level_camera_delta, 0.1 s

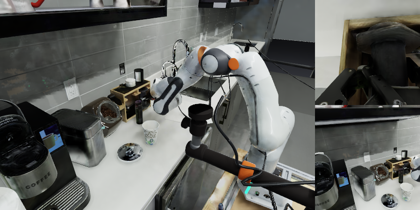R -103 607 1121, -54 64 54, -71 0 -71, 52. Camera 851, 0 50 87, 100 0 0

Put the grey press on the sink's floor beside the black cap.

R504494497500500500460
